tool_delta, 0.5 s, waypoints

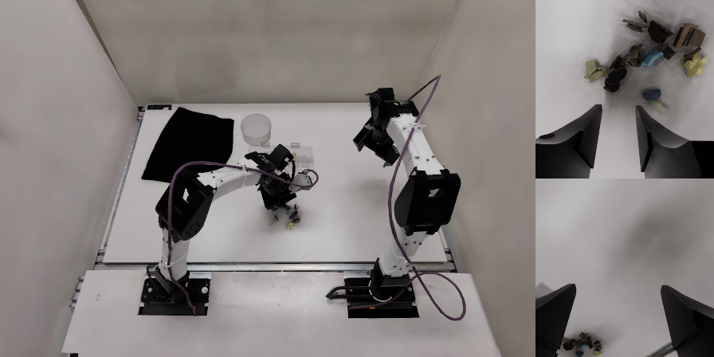R 339 788 571, 29 91 29, 72 -1 -70, 86. L 16 912 466, 34 94 8, 24 0 -97, 36. Camera 954, -1 85 52, 100 1 0

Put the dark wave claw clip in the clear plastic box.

R500500500500500500499 L495498531500502500501
